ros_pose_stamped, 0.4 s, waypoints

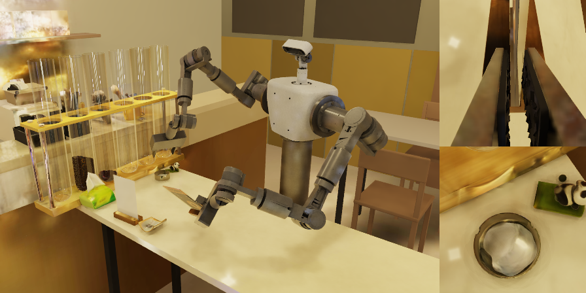R 497 -462 146, -1 -68 -74, -100 1 0, 94. L 546 158 140, -15 -81 -56, -69 -32 65, 6. Base. Camera 1111 1399 889, -42 -84 -34, -89 45 0
right_pose: {position: {x: 0.4971, y: -0.4617, z: 0.1460}, orientation: {x: 0.655, y: -0.663, z: 0.254, w: 0.259}}
right_gripper: {position: 0.0940}
left_pose: {position: {x: 0.5462, y: 0.1583, z: 0.1401}, orientation: {x: 0.806, y: -0.363, z: 0.112, w: 0.454}}
left_gripper: {position: 0.0062}
base: {forward: 0.0000, left: 0.0000, turn_left: 0.000}

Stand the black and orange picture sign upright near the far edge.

right_pose: {position: {x: 0.4974, y: -0.4614, z: 0.1460}, orientation: {x: 0.655, y: -0.663, z: 0.254, w: 0.258}}
left_pose: {position: {x: 0.5581, y: 0.1699, z: 0.1425}, orientation: {x: 0.807, y: -0.363, z: 0.144, w: 0.443}}
left_gripper: {position: 0.0000}
base: {forward: 0.0000, left: 0.0000, turn_left: 0.004}
